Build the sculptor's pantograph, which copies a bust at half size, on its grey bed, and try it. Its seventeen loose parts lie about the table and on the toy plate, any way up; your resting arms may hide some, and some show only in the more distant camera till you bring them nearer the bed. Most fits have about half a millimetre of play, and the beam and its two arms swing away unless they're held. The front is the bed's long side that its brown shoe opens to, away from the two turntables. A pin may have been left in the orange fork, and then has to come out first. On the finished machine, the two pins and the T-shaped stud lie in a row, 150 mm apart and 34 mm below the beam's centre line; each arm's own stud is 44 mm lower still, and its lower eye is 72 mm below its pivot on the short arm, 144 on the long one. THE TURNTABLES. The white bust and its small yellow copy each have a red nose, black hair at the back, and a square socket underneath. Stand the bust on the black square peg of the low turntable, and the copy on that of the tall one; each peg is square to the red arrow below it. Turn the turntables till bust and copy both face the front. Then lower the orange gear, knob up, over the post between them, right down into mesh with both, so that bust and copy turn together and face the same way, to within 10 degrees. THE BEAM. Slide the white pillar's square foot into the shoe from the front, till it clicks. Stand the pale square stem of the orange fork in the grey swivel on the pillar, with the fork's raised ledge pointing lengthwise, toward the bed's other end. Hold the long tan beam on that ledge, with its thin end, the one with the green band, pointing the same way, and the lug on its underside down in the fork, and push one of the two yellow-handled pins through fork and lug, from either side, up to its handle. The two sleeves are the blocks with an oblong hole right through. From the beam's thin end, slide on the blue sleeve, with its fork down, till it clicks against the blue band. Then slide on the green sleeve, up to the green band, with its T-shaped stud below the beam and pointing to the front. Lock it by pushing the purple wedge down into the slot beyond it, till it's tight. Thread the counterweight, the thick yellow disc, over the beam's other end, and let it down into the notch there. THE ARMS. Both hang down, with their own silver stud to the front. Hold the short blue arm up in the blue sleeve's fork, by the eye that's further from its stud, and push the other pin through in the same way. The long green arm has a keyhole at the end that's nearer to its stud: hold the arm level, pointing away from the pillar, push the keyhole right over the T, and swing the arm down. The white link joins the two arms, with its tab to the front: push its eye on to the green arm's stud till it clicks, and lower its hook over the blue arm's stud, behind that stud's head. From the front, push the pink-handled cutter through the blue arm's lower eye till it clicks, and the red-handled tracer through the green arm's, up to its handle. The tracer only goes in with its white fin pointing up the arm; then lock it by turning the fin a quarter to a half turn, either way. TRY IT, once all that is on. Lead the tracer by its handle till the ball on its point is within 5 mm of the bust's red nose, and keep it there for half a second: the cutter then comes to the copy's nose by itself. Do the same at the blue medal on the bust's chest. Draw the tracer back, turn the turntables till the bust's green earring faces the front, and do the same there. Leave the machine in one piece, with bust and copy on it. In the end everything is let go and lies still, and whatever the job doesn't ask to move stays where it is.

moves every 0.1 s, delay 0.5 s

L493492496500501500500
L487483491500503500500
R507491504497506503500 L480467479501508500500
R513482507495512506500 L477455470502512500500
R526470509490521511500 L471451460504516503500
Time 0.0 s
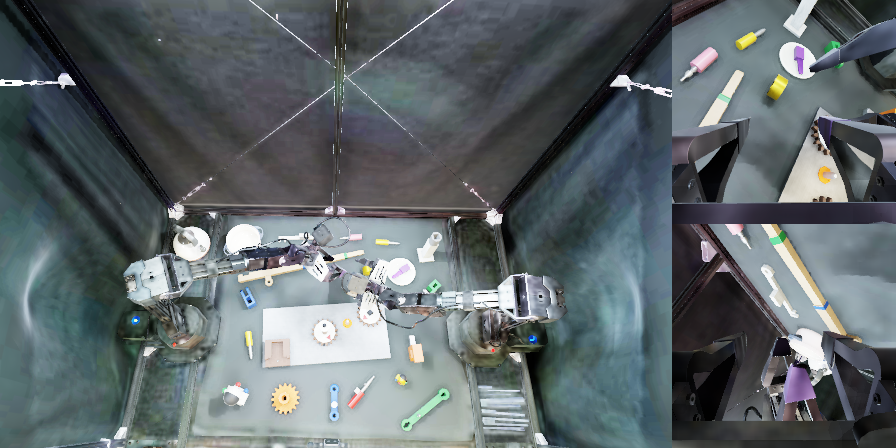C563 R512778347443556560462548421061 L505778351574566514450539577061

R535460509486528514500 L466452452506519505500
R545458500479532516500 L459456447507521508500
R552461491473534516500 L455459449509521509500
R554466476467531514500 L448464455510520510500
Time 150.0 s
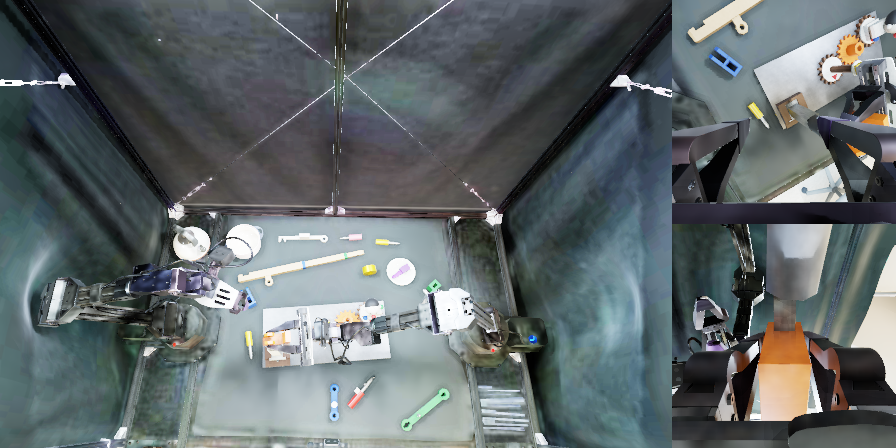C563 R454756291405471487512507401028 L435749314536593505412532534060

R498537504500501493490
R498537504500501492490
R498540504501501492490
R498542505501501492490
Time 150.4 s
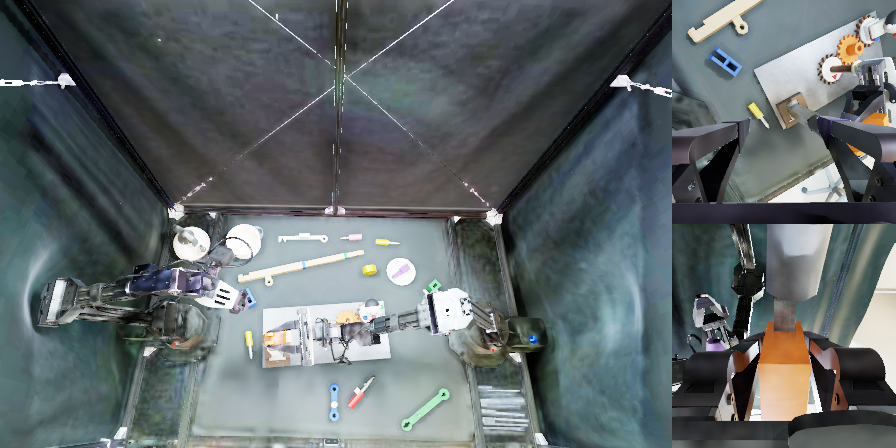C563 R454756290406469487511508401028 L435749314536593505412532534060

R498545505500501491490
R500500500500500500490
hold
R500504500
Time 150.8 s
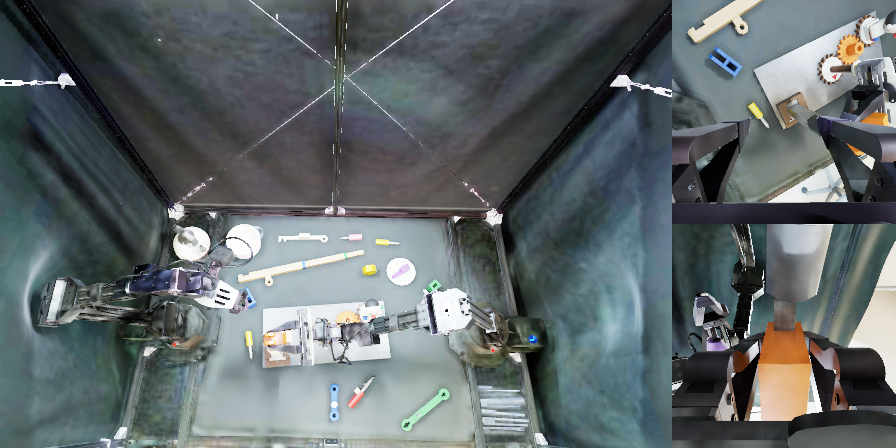C563 R454756291406468487511508401028 L435749314536593505412532534060

R500505501
R499504502500500497490
R498502503500501496490
R498502504500501494490
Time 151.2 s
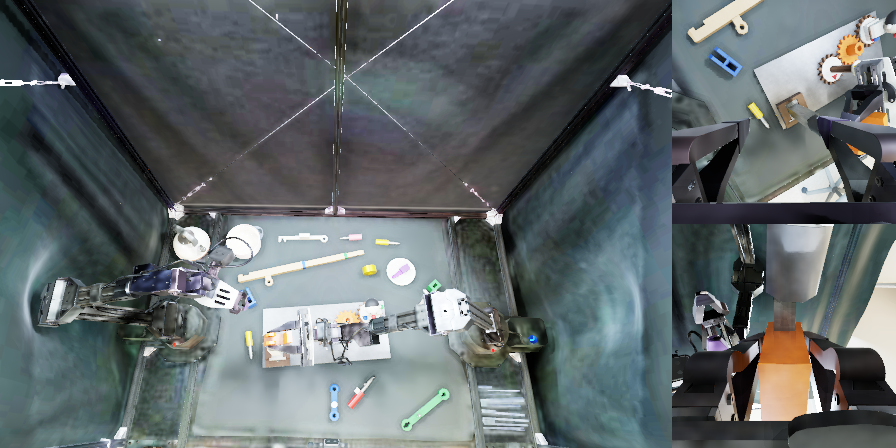C563 R455756290407467487511508401028 L435749314536593505412532534060

R498500505500501494490
R498499505499501495490
R498500505499501495490
R499499505500501496490
R499499506
R500499506
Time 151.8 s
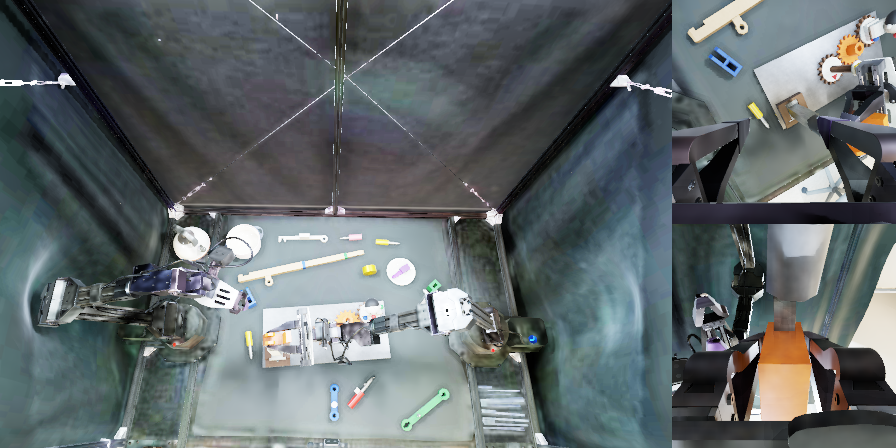C563 R454756291405471487511508401028 L435749314536593505412532534060

R500500504
R500499505
R500499505
R500500505
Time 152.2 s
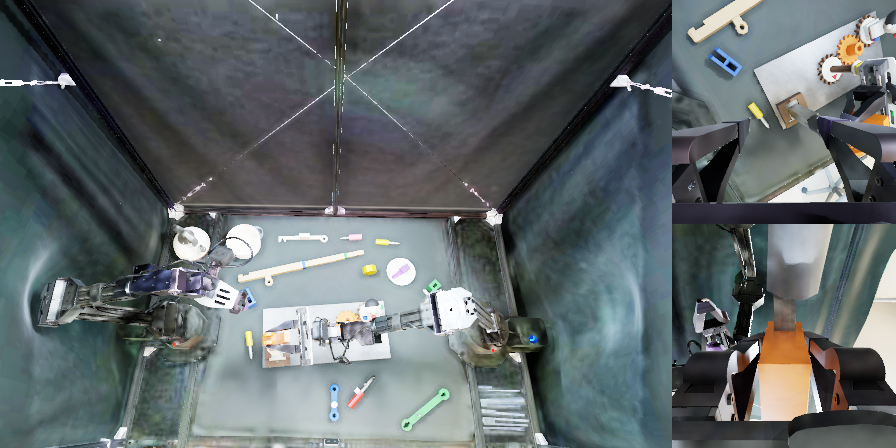C563 R453756291404475487511508401028 L435749314536593505412532534060

R500499505
R500500505
R499503505499501500490
R498505506
R497507506499501502490
R497510506
R497511506
R498514506
R498516506
R498518507500501497490
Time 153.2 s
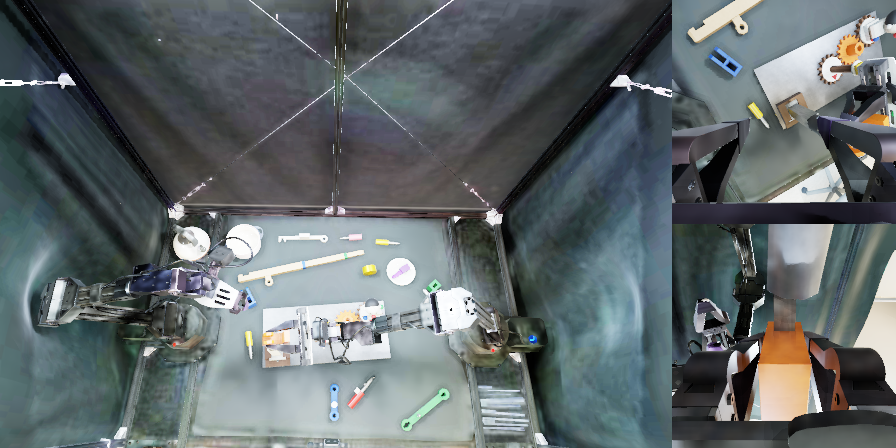C563 R453756291405473487511508401028 L435749314536593505412532534060

R498519506500501496490
R498521506500501496490
R498523506500501496490
R498525505500501495490
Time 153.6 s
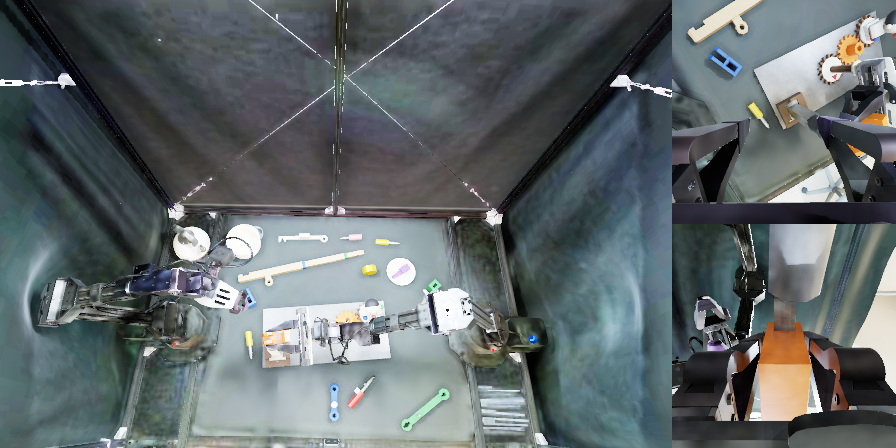C563 R454755291405470487511507401028 L435749314536593505412532534060

R498528505500501494490
R498532506501501494490
R498530506500501494490
R498534506500501493490
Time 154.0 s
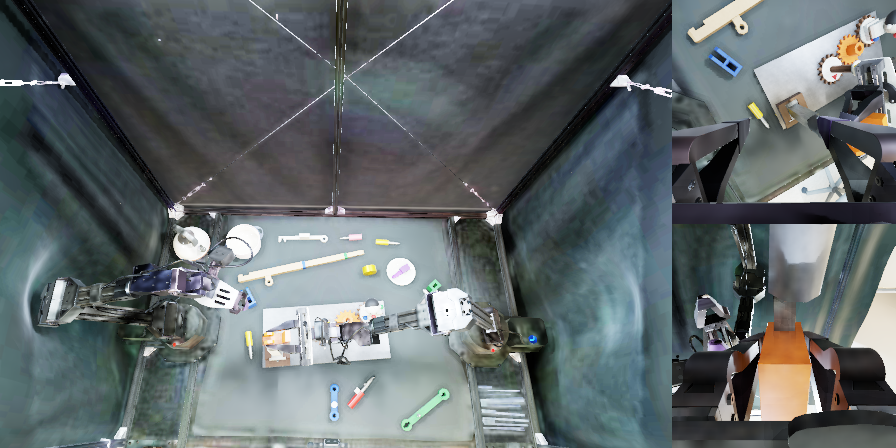C563 R454755291406469487511507401028 L435749314536593505412532534060

R498536505500501493490
R497539505500501493490
R497541506501501492490
R497543506501501492490
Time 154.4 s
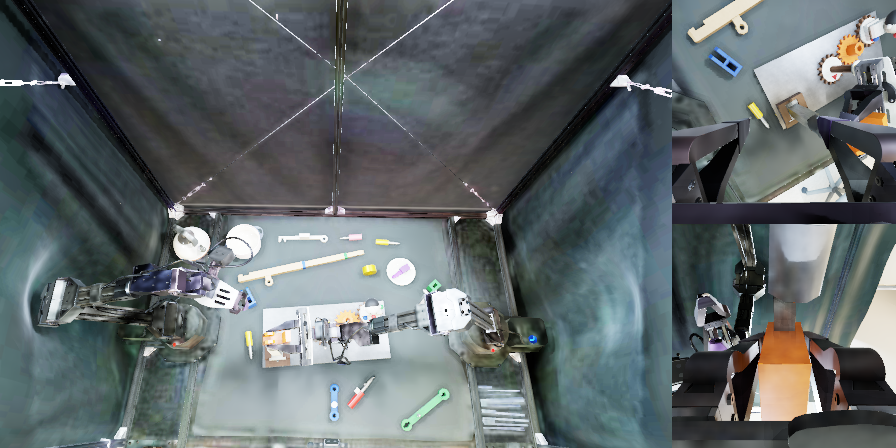C563 R454755291406468487511507401028 L435749314536593505412532534060

R500500500500500500490
hold
R499505501
R499505501
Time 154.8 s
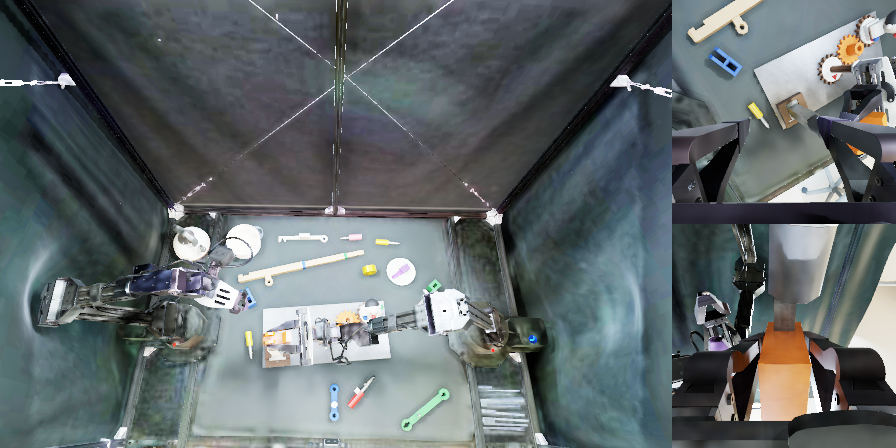C563 R454756291407466487511507401028 L435749314536593505412532534060

R499503501
R498502502501501496490
R497501502501501494490
R497500501501500494490
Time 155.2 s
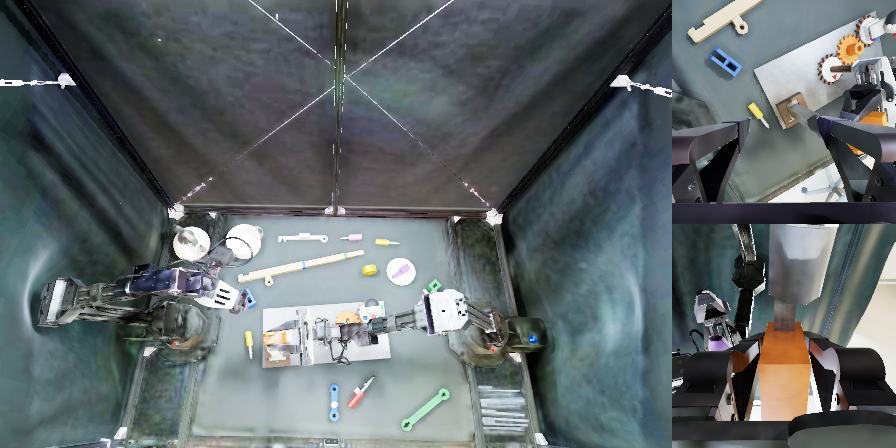C563 R454756291407465487511507401028 L435749314536593505412532534060

R498500502501500494490
R498498502501501495490
R499499503500501497490
R499499504
R500499502
hold
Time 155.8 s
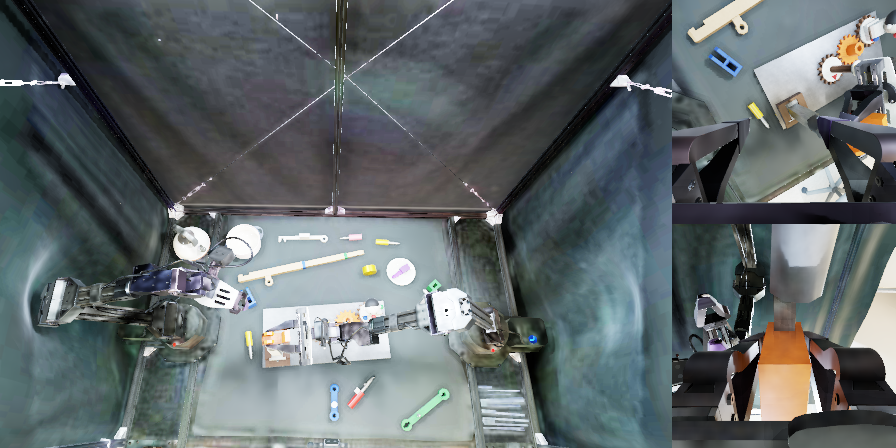C563 R453755291406470487511508401028 L435749314536593505412532534060

R500498502
R500498502
R500500502
R500499502
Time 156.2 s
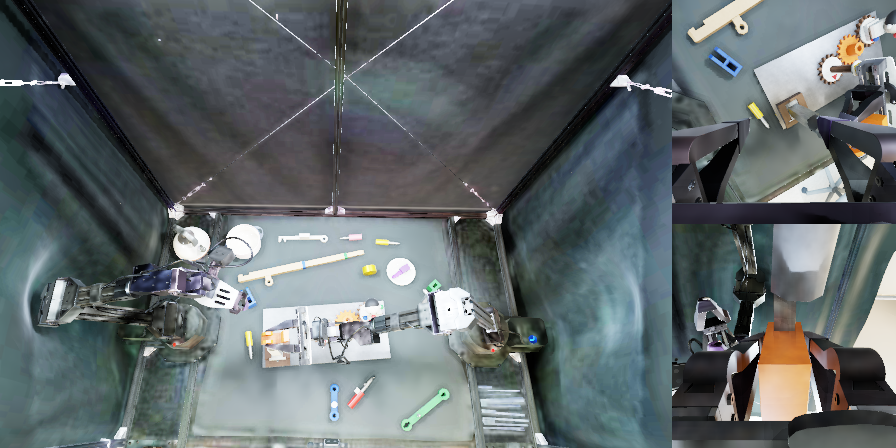C563 R453755291405473488511508401028 L435749314536593505412532534060

hold
R500499502
R500499502
R499501501
R499504500500500501490
R498508500
R498509500
R498510500
R499512500
R498515500
R498516500
R499517500
R498519500500500497490
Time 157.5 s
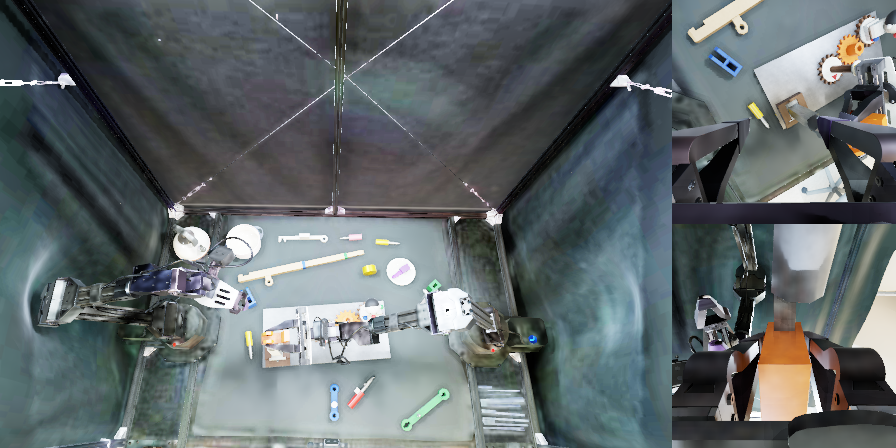C563 R453755291405470488510508401028 L435749314536593505412532534060

R498521500500500496490
R498523499501500496490
R498526500500500496490
R498528500500500496490
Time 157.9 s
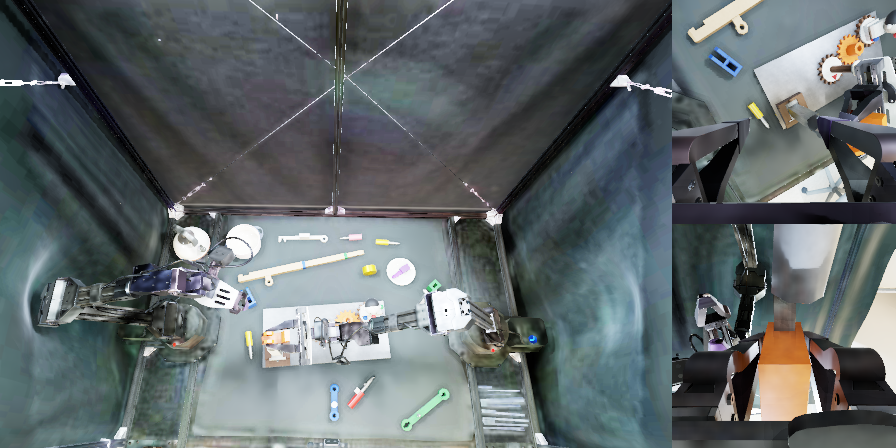C563 R453755291406469488510508401028 L435749314536593505412532534060

R497531500501500495490
R497532499501500494490
R496534499501500494490
R496536500501500493490
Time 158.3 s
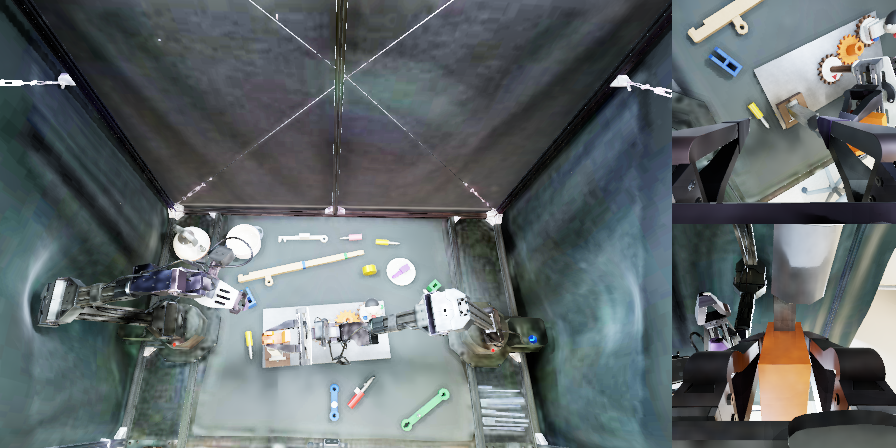C563 R454755291406467488510508401028 L435749314536593505412532534060

R496539499501500493490
R500500500500500500490
R500500500
R499505500
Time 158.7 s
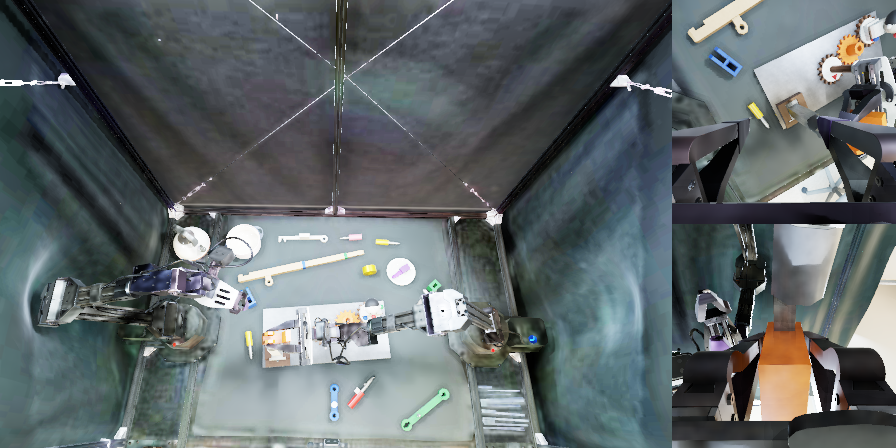C563 R454755291408464488510508401028 L435749314536593505412532534060

R499506500
R499501500500500495490
R499496499499500491490
R499495499498500488490
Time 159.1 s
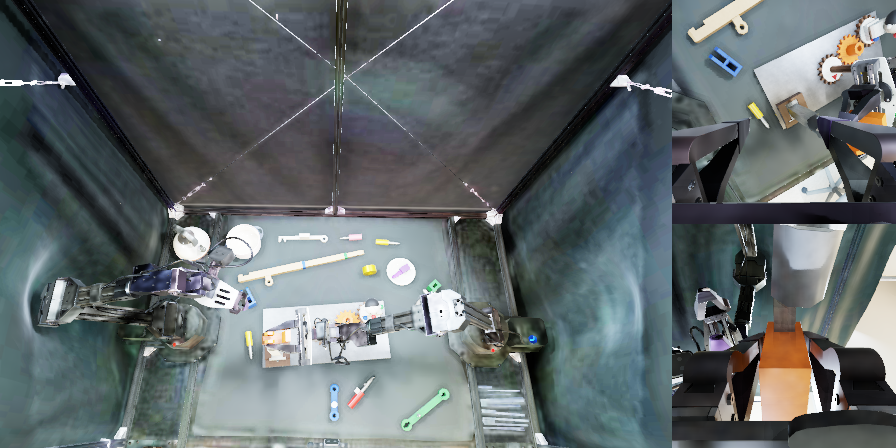C563 R454755291408463488510508401028 L435749314536593505412532534060

R500494498498500488490
R501494498498500488490
R501494496497500488490
R502495494497500488490
R502496493497499488490
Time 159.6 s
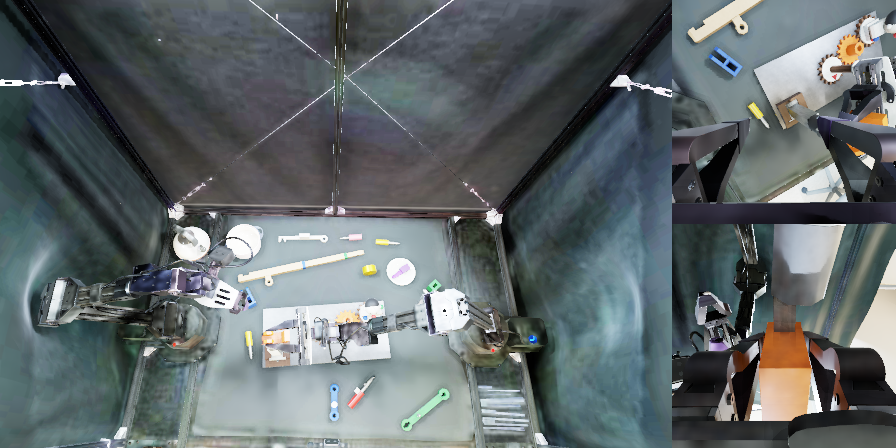C563 R453755292405471488510507401028 L435749314536593505412532534060

R502495491497499490490
R502496491498499491490
R502496490499498494490
R501495491499498498490
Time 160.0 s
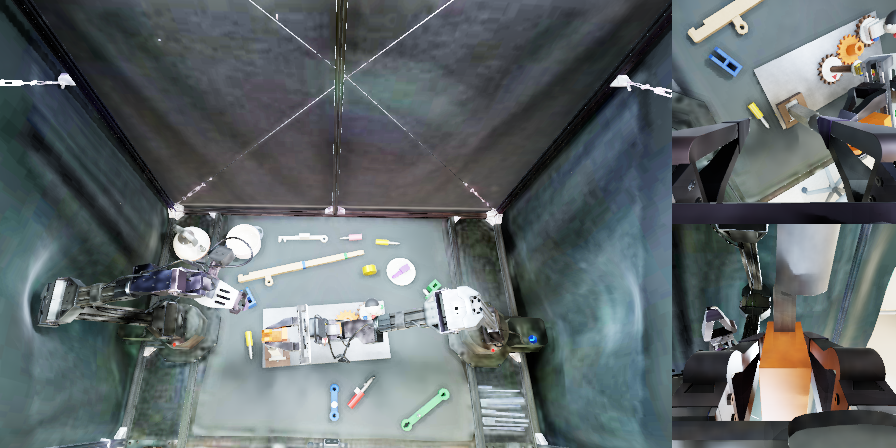C563 R453756293401486491509504400028 L435749314536593505412532534060

R500497490
R500496490
R500496490
R500496491
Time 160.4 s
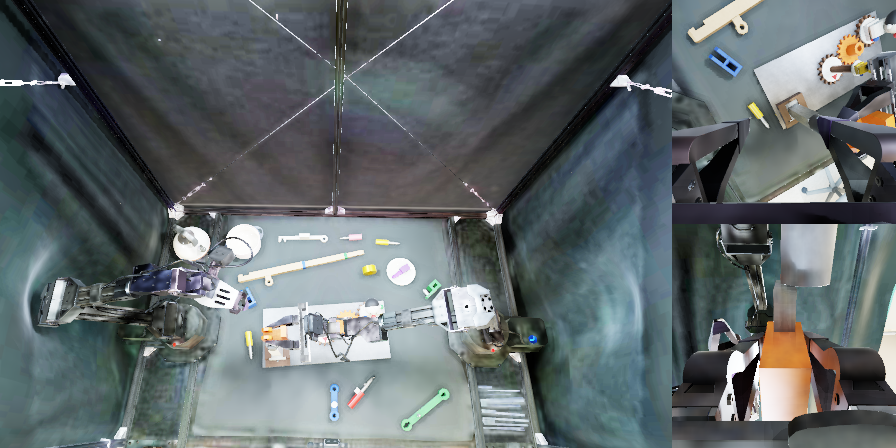C563 R453756294400498492508500400028 L435749314536593505412532534060

R500495491
R500496490
R500496491
R500496490
R500495491
R500496491
R500496490
R500496490
R500497491
R500496491
R500496492
R500498493
R500499495
R500498497
R501498497
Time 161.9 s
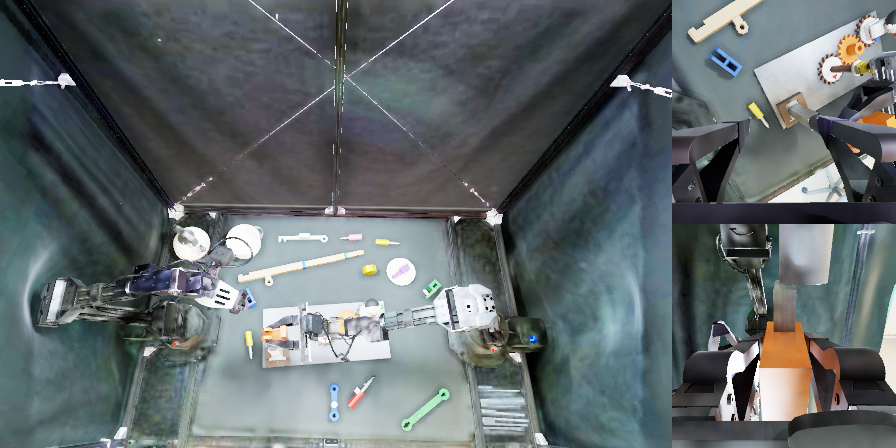C563 R453756293400498491509500400028 L435749314536593505412532534060

R500497498
R500498498
R500497498
R500497498
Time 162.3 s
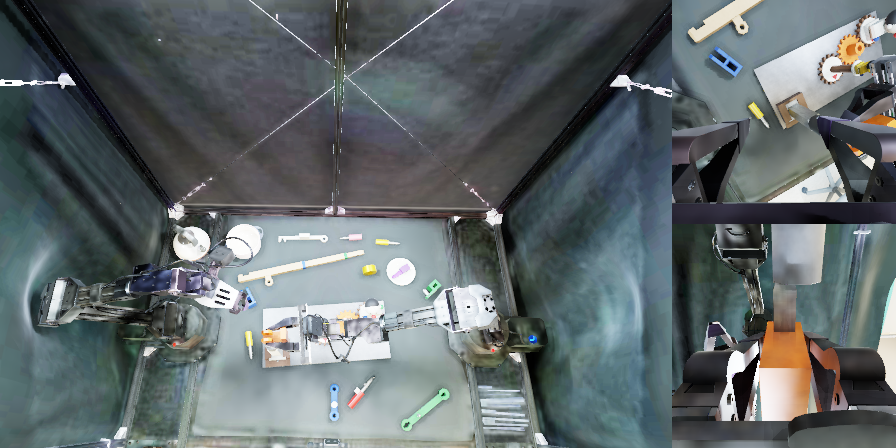C563 R453756292400498491509500400028 L435749314536593505412532534060

R501498499
R502499499500500502490
R502500498
R501503498
R500502502
R500503504
R501504504
R501506504
R501507503
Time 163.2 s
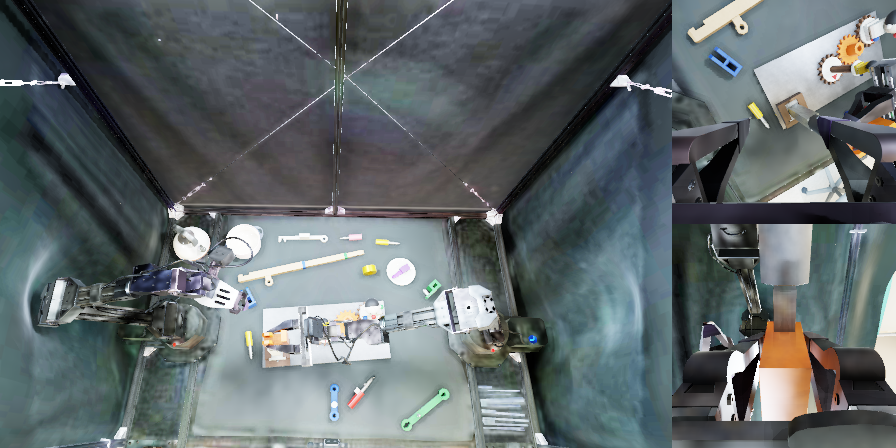C563 R453756290401498490510500401028 L435749314536593505412532534060

R500507503
R500509503
R501509504
R501512503
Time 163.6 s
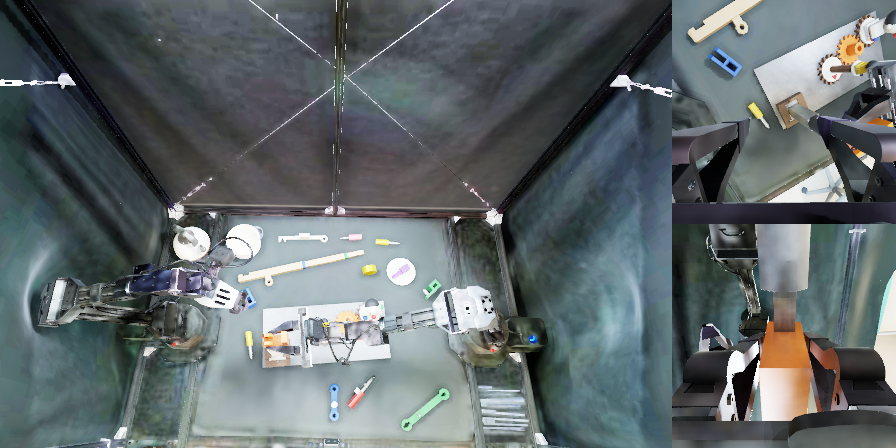C563 R453757290401497490510499401028 L435749314536593505412532534060

R501514503
R501517503
R501518503
R501521503
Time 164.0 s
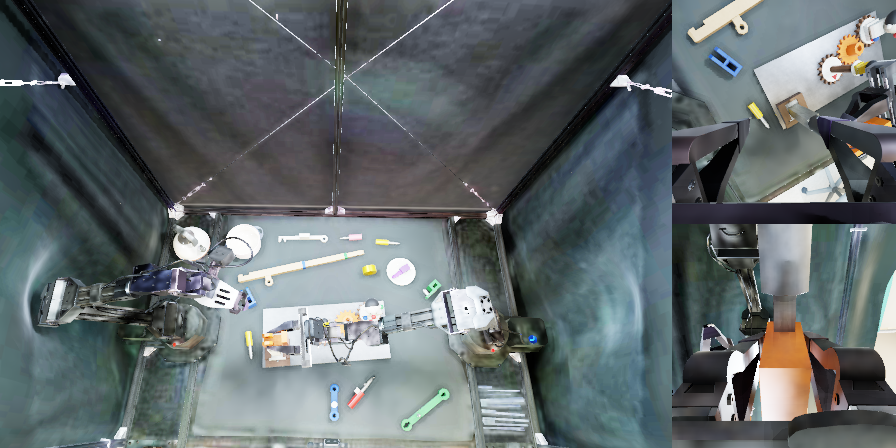C563 R453757290401495490510499401028 L435749314536593505412532534060

R501517502
R501508503
R501508503
R501510503
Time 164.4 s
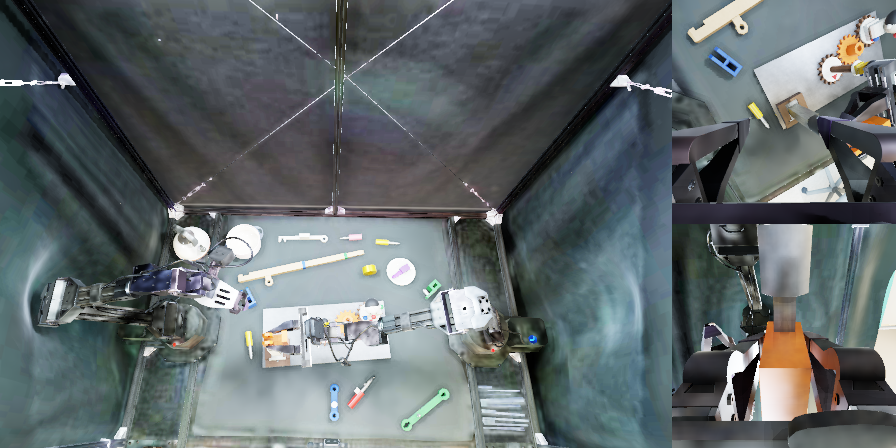C563 R453759290401495490510499400028 L435749314536593505412532534060

R501510502
R501512502
R501508501
R501505501
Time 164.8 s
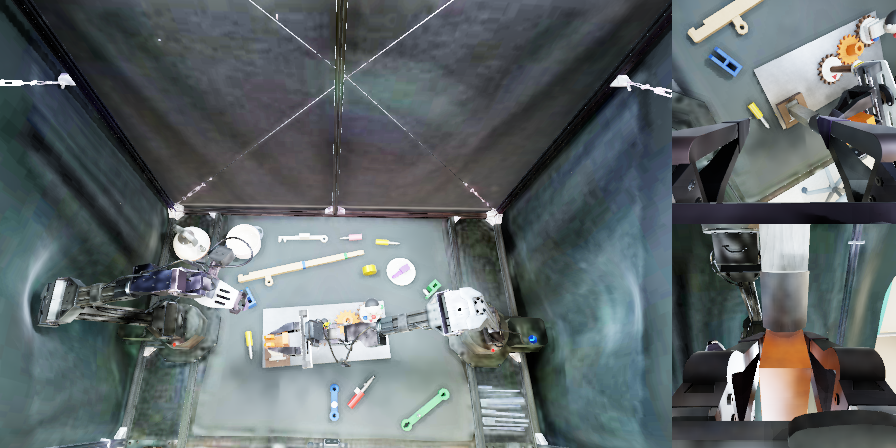C563 R453765290401497490510499401028 L435749314536593505412532534060

R501502499500500499490
R501503499
R500503500
R500503500
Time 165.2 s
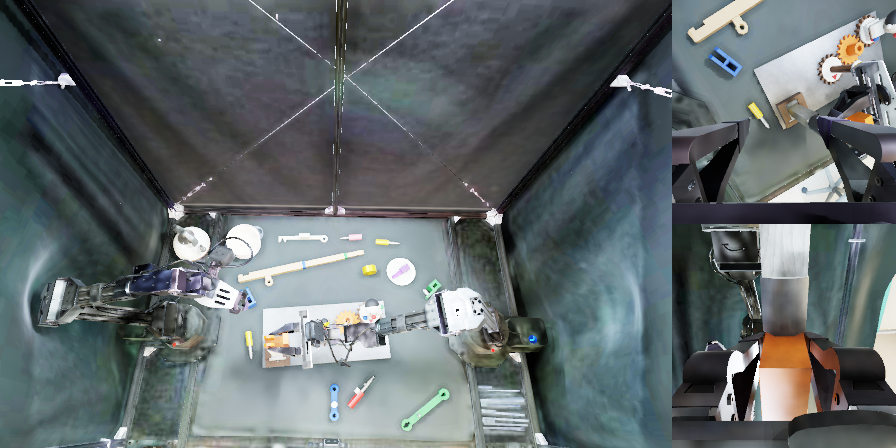C563 R453765290401495490510500401028 L435749314536593505412532534060

R501503500
R501503500
R501502499
R500502500
R500503500
R500502500500500500519
R500502500500500500519
R501504500500500499516
R501502502
R500501504
R500501504
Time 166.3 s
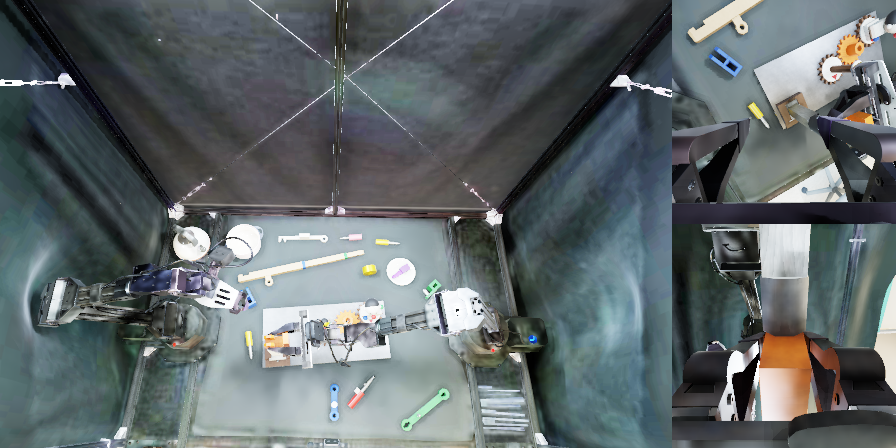C563 R453765290401495490510499400028 L435749314536593505412532534060

R500500504
R504490504
R508480505
R512466505
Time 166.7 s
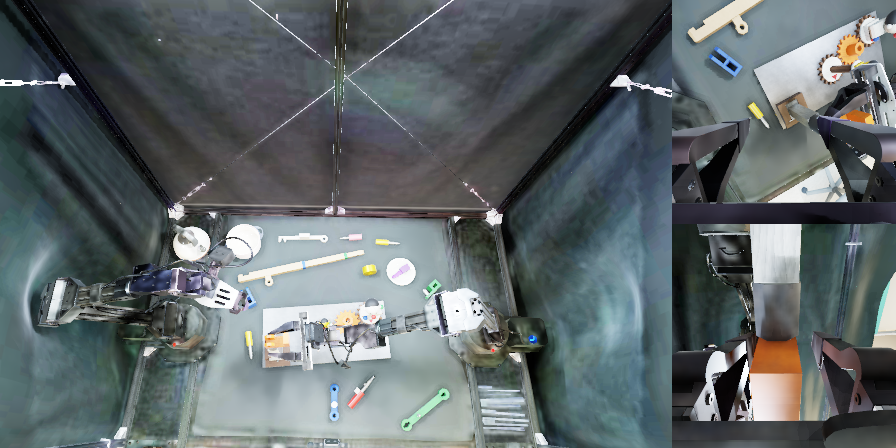C563 R453766289401496489511500401045 L435749314536593505412532534060

R514457505
R515453508 L500506501501507503500
R516452511501502501500 L501512503503514505500
R513460534504508495500 L500522506505524509500
R509469556507512488500 L500530508505532512500
R503491575509515482500 L498535509504538512495
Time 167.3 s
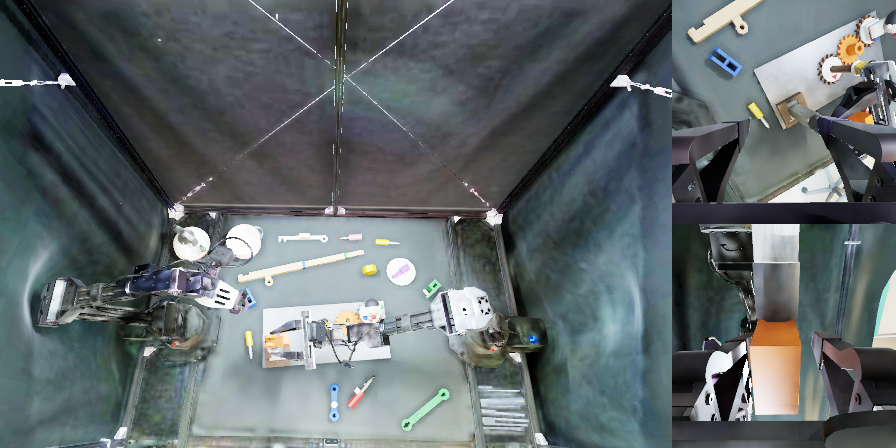C563 R456760289401498489511500401045 L435749314536593505412532534060

R499503584509516480500 L497536509501540512495
R500516580507513478500 L496536509498542509494
R501523576505511477500 L495535508496542507494
R504533573503508476500 L493534506493541504494
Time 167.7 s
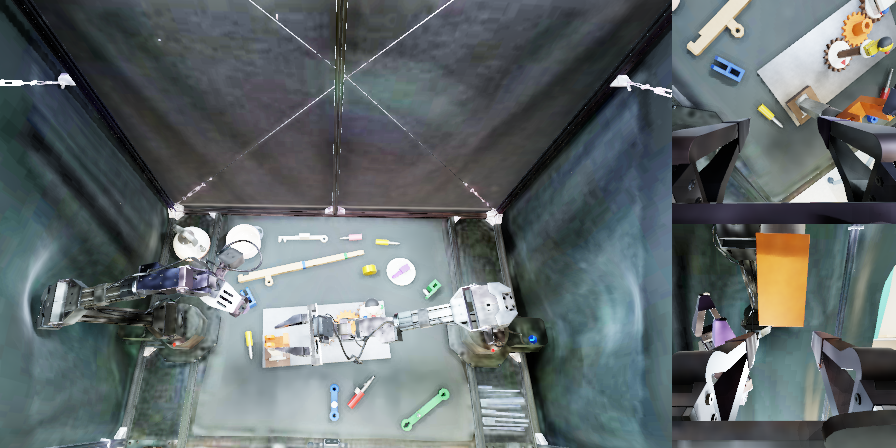C563 R461749295400506494506504400045 L436754316528596501424522561060

R507538572503506474500 L492533504491542502494
R513541569501502474500 L492530503488540497494
R517542567499500474500 L492529501486539495494
R522543561494496475500 L492527499485537491494
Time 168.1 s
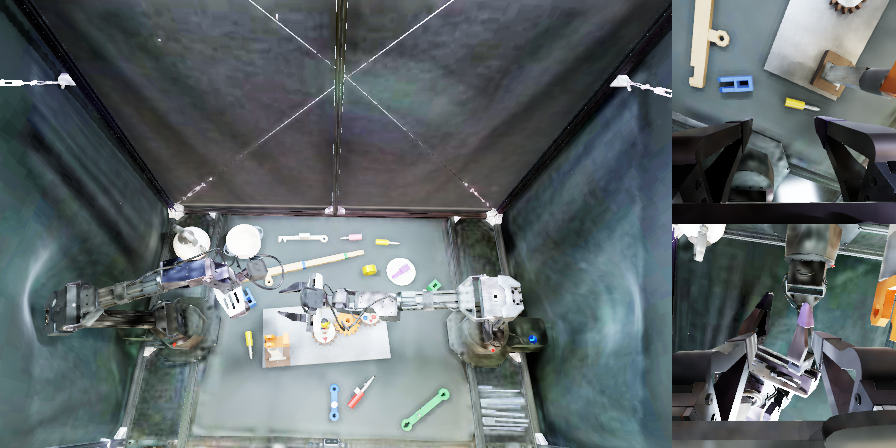C563 R460754317405530509495514401045 L435765318514599491460514590053

R526545558491493475500 L492527497485537488494
R527545551488490478500 L493525496484535483500
R525544544487488482500 L494524495484533481500
R514539530489491489500 L496523493484530477500
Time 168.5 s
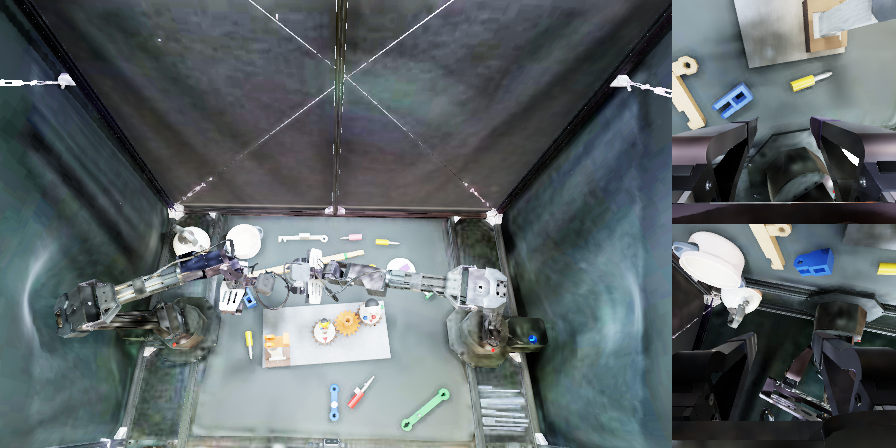C563 R464772342423563513499520402045 L432778320503596472520527594044

R502535520492494494500 L497522490484529475500
R493524509496497499500 L499522487486525473500
R490517504 L501523484487522472500
R493505506 L503525479490515478500
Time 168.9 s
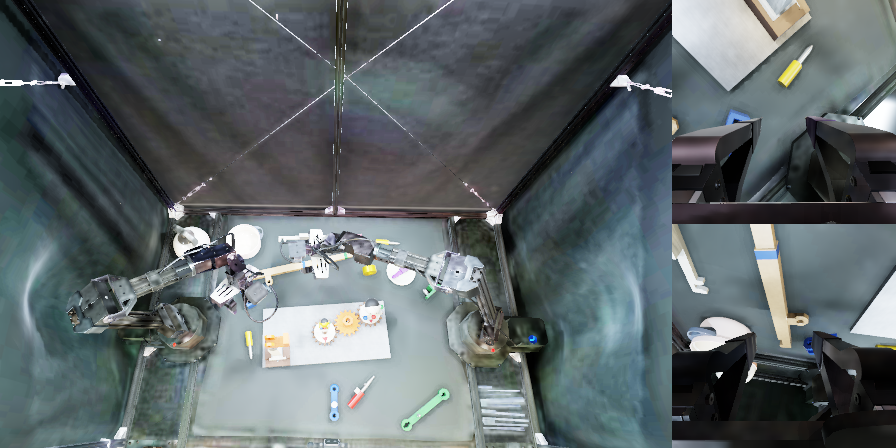C563 R474790358446584496517506402045 L430787319502588453567533566038

R494498505 L505526475493510483500
R496494505 L504522476495504491500
R497494505 L503517478497501497500
R497493505 L501508485
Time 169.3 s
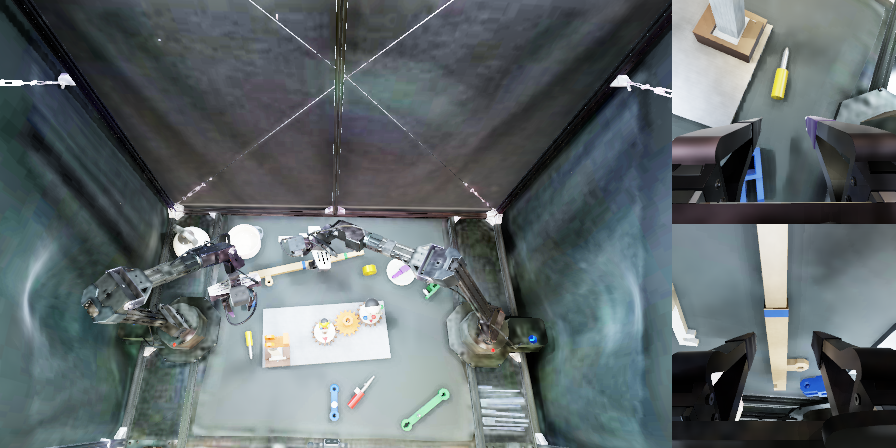C563 R474802361452587487522498402045 L429794316509578438592517535038

R497494504 L499503490
R497494504 L499500494
R497494503 L499499494
R497494504 L498499495
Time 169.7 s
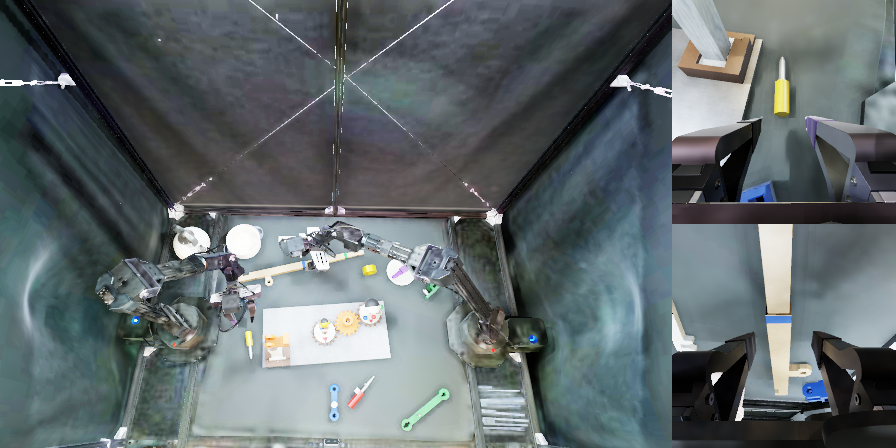C563 R473804361452587487522497402045 L430802310515571432597501522038

R497494505 L498499494
R497494504 L498499494
R497494505 L498499495
R498493504 L499499495
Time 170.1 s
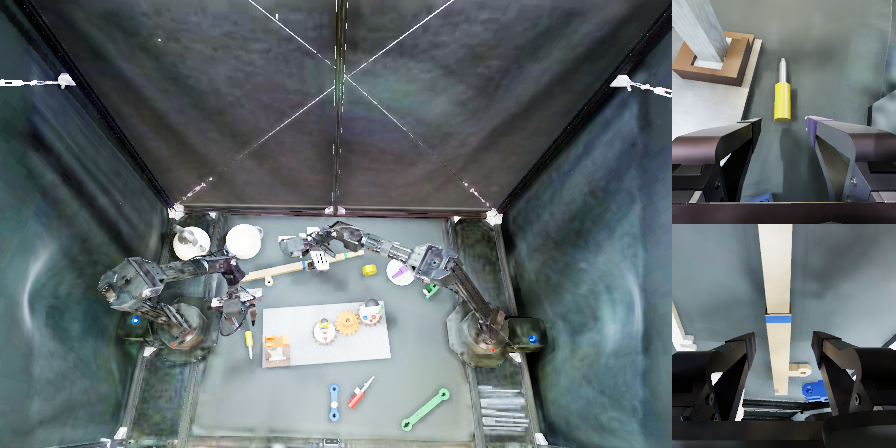C563 R473803361452587487522497402045 L431804308515571431597501523038

R498494504 L499499495
R497493504 L499498495
R497494504 L499498495
R497494504 L499498495
R497494504 L499498495
R497493506 L499498495
R499495504 L498498494
R499496504 L499499495
R500497504 L499498495
R500496504 L498498494
R500497504 L499498495
R500496504 L498499494
R500497504 L499498495
R500496503 L499498495
R500497503 L499498495
R500497503 L498498495
R498505504 L500504490497501500500
R496512505501501501500 L501510484496501500500
R494518504 L502513481497501500500
R493517502 L501512482
R493513500 L500509484
R494510499 L499507486
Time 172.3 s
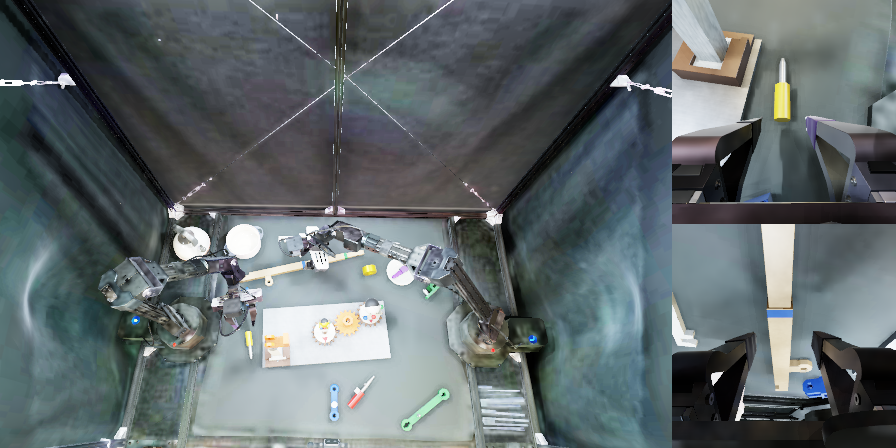C563 R472803362451586487522498403045 L431804308515571431597501522038

R494508498 L499505487
R494506499 L499505488
R494506498 L499505488
R495504498 L498504490
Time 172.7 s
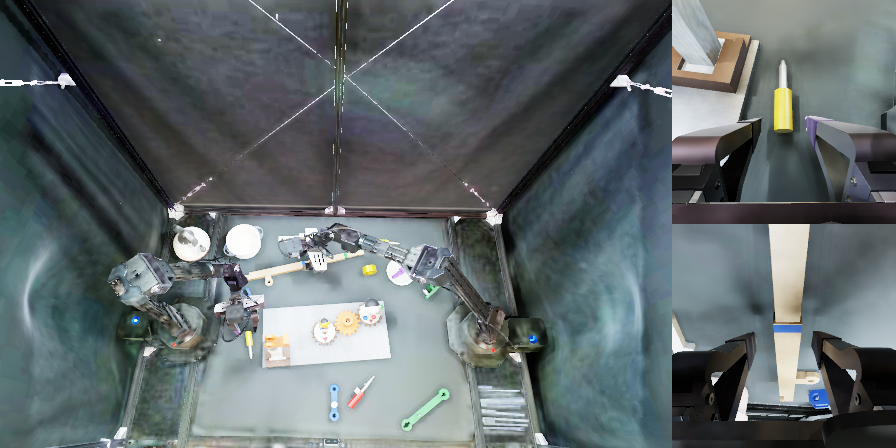C563 R471809363450586488521499402045 L432809304515570430598501521038

R497502499 L498502493
R498500500 L496501494
R499499500500501501460 L496501494499500501462
R499498500500501501460 L496501494499500501462
